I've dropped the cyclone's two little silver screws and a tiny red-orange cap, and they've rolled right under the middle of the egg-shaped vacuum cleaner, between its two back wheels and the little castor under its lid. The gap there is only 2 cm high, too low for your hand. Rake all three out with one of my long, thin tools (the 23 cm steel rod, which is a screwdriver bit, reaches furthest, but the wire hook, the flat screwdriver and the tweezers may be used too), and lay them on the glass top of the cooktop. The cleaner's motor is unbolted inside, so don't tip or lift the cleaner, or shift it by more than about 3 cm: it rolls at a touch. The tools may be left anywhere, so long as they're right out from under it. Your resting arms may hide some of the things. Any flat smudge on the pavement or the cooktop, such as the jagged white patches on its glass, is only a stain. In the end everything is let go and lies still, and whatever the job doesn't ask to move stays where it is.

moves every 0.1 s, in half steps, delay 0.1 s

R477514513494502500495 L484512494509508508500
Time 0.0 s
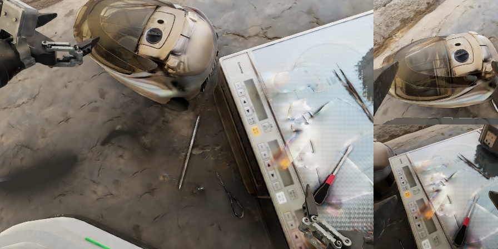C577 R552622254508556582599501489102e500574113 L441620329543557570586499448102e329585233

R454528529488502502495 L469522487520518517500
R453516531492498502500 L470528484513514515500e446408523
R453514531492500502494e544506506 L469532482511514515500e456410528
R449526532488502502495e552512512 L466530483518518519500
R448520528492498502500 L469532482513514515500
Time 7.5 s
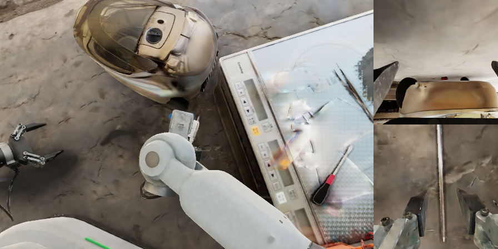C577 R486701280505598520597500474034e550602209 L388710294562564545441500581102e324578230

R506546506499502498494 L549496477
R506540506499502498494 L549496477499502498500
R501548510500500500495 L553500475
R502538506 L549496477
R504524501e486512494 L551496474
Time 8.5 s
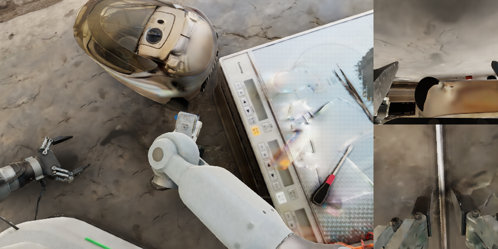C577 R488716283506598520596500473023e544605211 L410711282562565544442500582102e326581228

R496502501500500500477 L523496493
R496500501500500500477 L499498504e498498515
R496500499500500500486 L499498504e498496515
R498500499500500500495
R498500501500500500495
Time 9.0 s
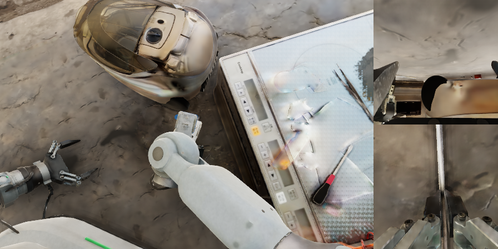C577 R487716283506598520596500473006e543606211 L415710280563564544443500582102e327583228

R498500501500500500495
R498492501
R500484500
R499466498
R501456498 Le498496521
R499464502 Le497496524
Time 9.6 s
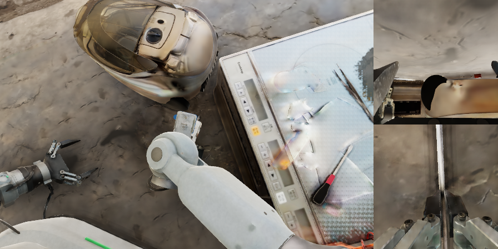C577 R487713282506598519596499473006e544605210 L415710280563564544442500582102e327583229

R497470505
R500472500
R501472502
R501476502
R501480502 Le498496521
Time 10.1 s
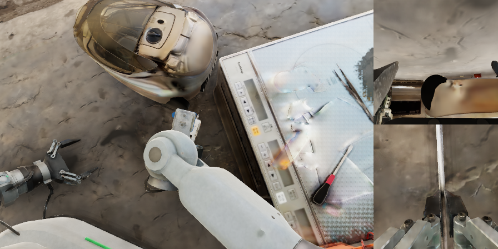C577 R487706282506598520596500473006e547604209 L415710280563564544443500582102e326582231

R501482502 Le499496525
R501484504
R501484504
R502484501
R501488502
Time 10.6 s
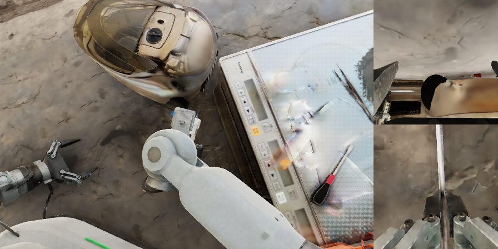C577 R487703281506598520596500473006e548603209 L415710280563564544443500582102e326582234

R501492504
R503496503
R503496503
R503498503
hold
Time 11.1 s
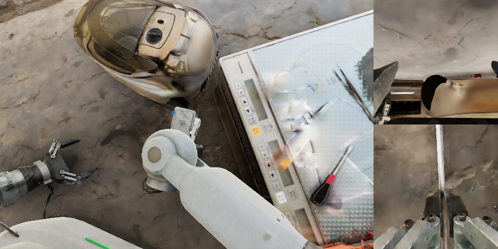C577 R487702281506598520596500473006e548603208 L415710280563564544443500582102e326582234

hold
hold
hold
R488498502504516505495 L500492500503506510488
R476496503507530510495 L502482499508510519488
R465496500508536512495 L508472500509512522479
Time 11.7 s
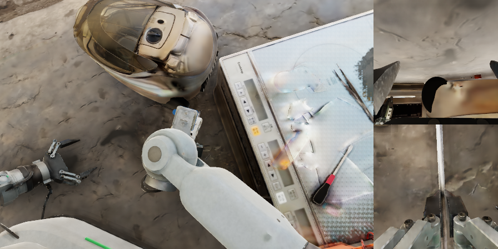C577 R487701283506597522594502466006e547604208 L414709281560567544444496583096e326580236

R462496499508536512495 L512472492508512520485e488474535
R461498503508536512495 L511470495508512520478e491476540
R460498506508536512495 L511472495509514522485
R457498509508536512495 L513470496509514522478
R457500509508538512495 L513470496508512520485
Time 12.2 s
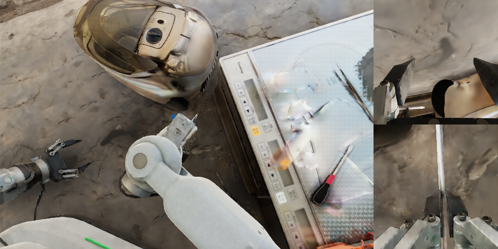C577 R477700284503596528577516438006e540609203 L415704281549575544456478587065e323575243

R450502513506538513495e437534479 L512470498510512520478e500488535
R442502516506536513495e428534484 L510472497511512522485e505490543
R439502519505534511495 L510482497504508513491
R446504516505530509495 L513492496
R457504515504524507495
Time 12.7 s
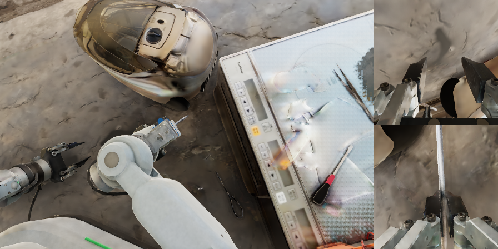C577 R464699290503594534552527419006e525616200 L416698281541579545468466588041e323573249

R468504512504518505495 Le504496522
R472504511503514503495 Le506496527
R476502509503512503495
R479502506501508504495e489502512
R485502505501506502495e493500512
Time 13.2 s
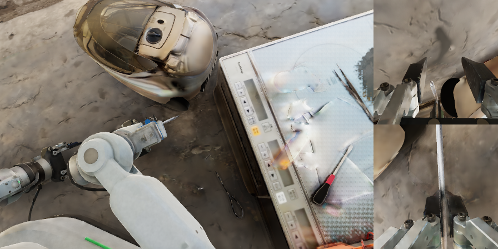C577 R457699293504593536538532413006e516619201 L416698281541579545468466588041e324572252

R487502506502506501495 Le506496525
R485502507502506501495 Le507496529
R486502502501506502495
R487502504501506502495
R490502503
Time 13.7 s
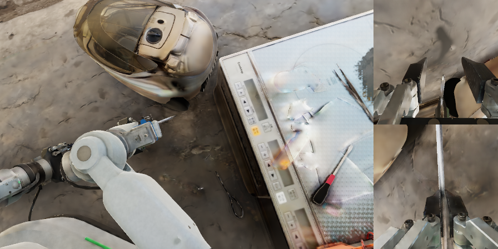C577 R454699294505593537533534412006e514619202 L417698281541579545468466589041e325572254

R496502499
Le503496516
Le502496514
hold
hold
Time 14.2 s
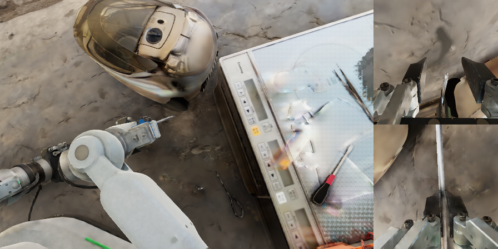C577 R453699295505593537532534411006e513619203 L417698281541579545468466589041e325572256

hold
hold
hold
hold
hold
L514500506501500502492
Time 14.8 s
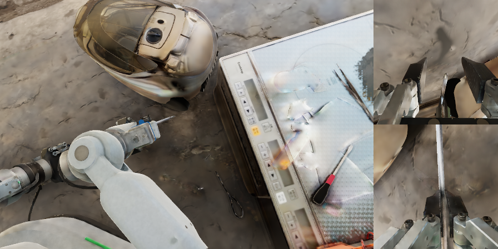C577 R453700294505593537532534411006e513619202 L416698280541579545468466589041e325572256

L529500514499498504492
L531498512499498502494
L533494511498500501491
L528498508497500503492e516514518
L533496511499498502495e519516521
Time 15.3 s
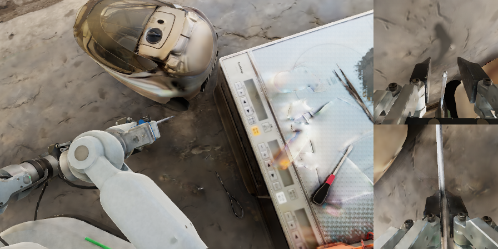C577 R453700294505593537532534411006e512619202 L420699283537581544468466589029e327575257

L523496506
L519498501500500500492
L517500501499500502492
L522498504498500501494
L521496508498500501500
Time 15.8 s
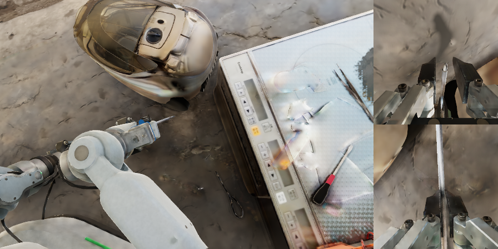C577 R453700294505593537532534411006e512619202 L424699285535583544468466588019e330578260

L519498507e513510515
L520496504e513508517
L515496500500500500482
L508498498500500500482
L507498496500500500490
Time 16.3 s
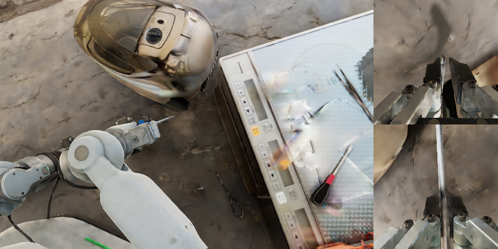C577 R453699295505593537532534411006e512619202 L427699286534583544468466588008e332579262

L506498498500500500496
L506498498500500500495
L506498498499500498495
L506498498
L504498499
L504498499
L504498499
hold
R500500500500500500525
R500500500500500500525
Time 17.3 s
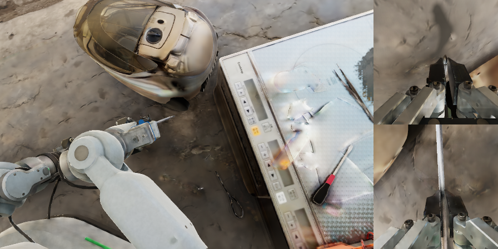C577 R453700295505593537532534411008e512619202 L428698286534583544468466589006e332579262

R500500500500500500521
R500500500500500500507 L496504499
L496502499
L496502501
L496502501
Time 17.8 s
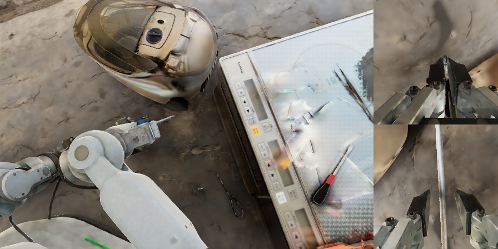C577 R453700295505593537532534411030e514619202 L428698286534583544468466589006e332579262

L496502501
R513474500500500500507 L491510497495494497495
R527446500500500500507 L485516492490486495495
R535430506502500501505 L479520492489484493495
R538428509503494497507 L477522492489482491495
R543432504504488493506 L472524490486480490495
R533448505505488494500e535490498 L477518492489486493495
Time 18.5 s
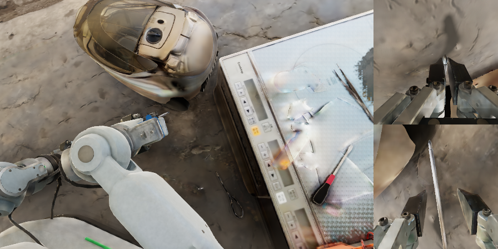C577 R461688293505593536535532412039e521617202 L425702283535584541455477586006e331579260

R532456501503480491505 L475520493489484493495
R539456499504470484500 L474524491484478490495
R550452499504466480506 L467530489482476489495
R549452498504466480505 L468530491484476488495
R543456497505468482507 L470526492489482491495
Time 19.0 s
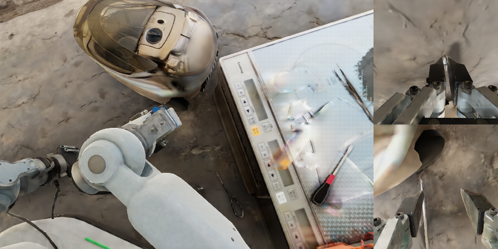C577 R471677292508592540558528423046e532613203 L419708281537586536439493579006e329578258

R537462497504472484505 L477522494493488496495
R529468498503478489500 L482518497495492497495
R517480501503488495500 L492510500497494497495
R515486500503490495500 L495508497
R512486498502488493500 L498506499
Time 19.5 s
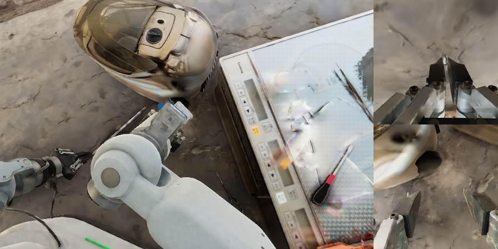C577 R479670291510590543574523436052e543608203 L415712279537587534432500573006e329578257

R515484500502490493500 L499506498
R513486500503492495500 L498506499
R513488500501492496500 L499504498
R511488501501492496500 L499504496
R509488502501492496500 L499504496
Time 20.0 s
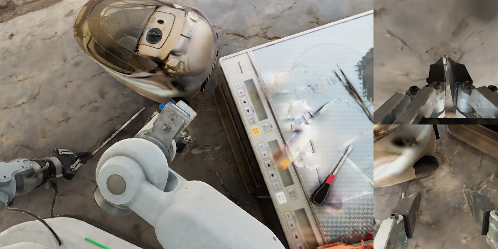C577 R482667291511589544579519442052e546605203 L414714279537587534432500573006e329578257

R510490499501492496500 L499504496
R506492500
R502496501
hold
hold
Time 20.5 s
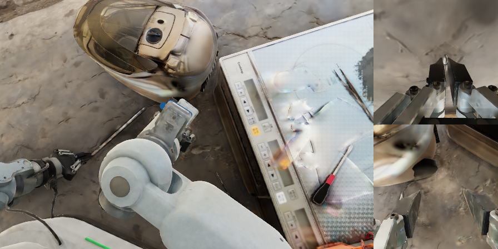C577 R484666291511589545582518446052e549603203 L414714279537586534432500573006e330579256

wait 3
R513488496503490495507 L523504520500498500495
R529476493503480489507 L547504538500494500495
R538472493502478487505 L561500555500492500495
R534470496502478487505 L559500557501492502495
R535470491502476487500 L557500558501492502495
R535470491502476487500 L559498555500490500495
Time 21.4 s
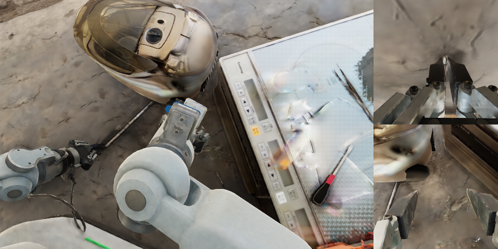C577 R492660289511587549593509463061e558596201 L427716288534587534428501569006e336587258

R537472491502478487505 L555498557502490499495
R537470491503478489500 L555498557500490500495
R537470491503478489500 L554498555501490502495
R548466487506490492508 L555496558501490502495
R555462483509500495507 L556498554500490500495
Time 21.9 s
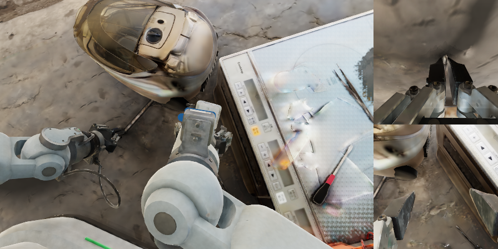C577 R501654286511585552598500479066e567586195 L440716298531588536423501564006e345595260

R559460480510504497505 L555498557500490500495
R557460481510502499508e528450433 L546500547499490502495
R561462479510502497507e527444429 L537500539499490502495
R561464475508504498505 L533500532501488502495
R559464476508504500507 L524500524499486502495
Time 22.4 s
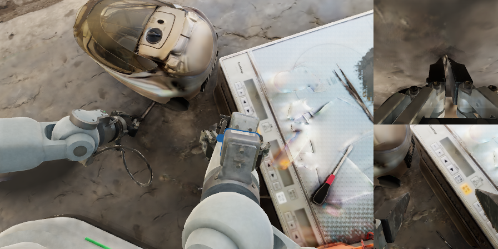C577 R516645281514580558597499478077e575572181 L452716308527589538418501557006e356602262

R562462477510504497506 L522500516498484501495
R561464475510502497505 L517500516498484501495
R559466474508502498508 L514500510496482501495
R565466474507504496507 L510500505496480501495
R562466477510504497505 L507500504498480501495
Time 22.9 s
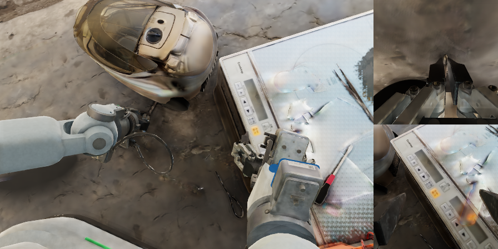C577 R531636275516576563597500475087e579550166 L457716311521590539411501545006e363607261

R561466475510502497507 L508500500496480499495
R563468473507502496506 L508500500496478499495
R563468473507504496500 L507500502496478501495
R561470473508504498507 L508502498496480501495
R562470471508502498506 L508502498498480499495
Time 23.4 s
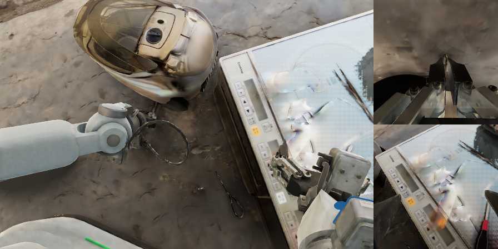C577 R546627269520570569596500473096e577527156 L459716311514591540404502528006e370612257

R565470472507502496505e473402485 L505502496498480499495
R542484481e485442498 L506502494496474499495
R515498493 L507502496493470498495
L508502493493470498495e533512490
L505504494495470497495
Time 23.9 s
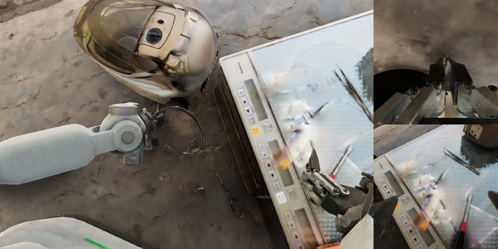C577 R555623265522567571596499472101e573512152 L462716310507592539400505506006e377615253

L508502493495470497495
L508502493495470497495
L509502489494470495495
L507504488494470495495e525504499
L499504484493470496495e520502504
